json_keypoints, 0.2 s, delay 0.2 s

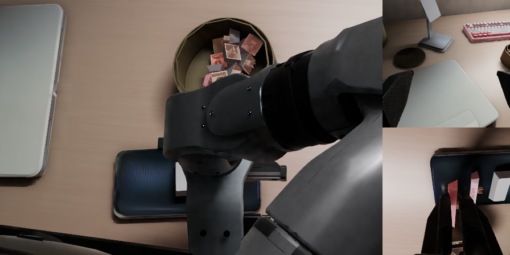R 175 -71 49, 5 6 -100, -12 99 5, 7. L 169 279 190, 90 -36 -26, -36 -93 3, 82. Camera 20 -212 708, 28 27 -92, 17 -96 -23
{"right": {"points": [169.6, -77.7, 168.6, 176.9, -83.9, 48.3, 173.7, -57.5, 49.7]}, "left": {"points": [61.1, 322.3, 220.3, 150.3, 231.7, 191.2, 187.3, 326.9, 188.0]}}

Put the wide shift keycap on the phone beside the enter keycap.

{"right": {"points": [166.6, -79.0, 157.3, 172.7, -82.2, 37.1, 170.1, -62.4, 38.1]}, "left": {"points": [61.0, 322.2, 220.4, 150.2, 231.6, 191.3, 187.3, 326.7, 188.1]}}
